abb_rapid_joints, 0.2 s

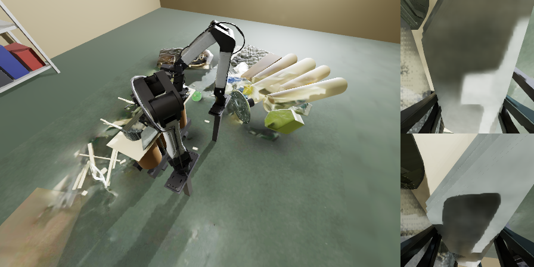R joints 22 88 48 -39 -11 113, 249 -113 449, 10 25 -96, -99 0 -10, 76. L joints -29 93 54 -47 -2 61, 250 119 449, 9 -1 -100, -100 1 -9, 76. Camera -187 459 1076, 25 -53 -81, -90 -43 0
T_ROB_R: MoveAbsJ [22.4,87.9,47.8,-38.8,-11.4,112.8], vmax, fine, tool0;
T_ROB_R: g_MoveTo 76.0;
T_ROB_L: MoveAbsJ [-29.1,92.8,54.3,-46.7,-2.4,61.4], vmax, fine, tool0;
T_ROB_L: g_MoveTo 75.9;

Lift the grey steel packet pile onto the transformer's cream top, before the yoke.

T_ROB_R: MoveAbsJ [22.0,88.8,46.1,-36.8,-10.8,113.3], vmax, fine, tool0;
T_ROB_R: g_MoveTo 35.8;
T_ROB_L: MoveAbsJ [-29.8,93.6,54.0,-44.6,0.3,61.4], vmax, fine, tool0;
T_ROB_L: g_MoveTo 34.7;
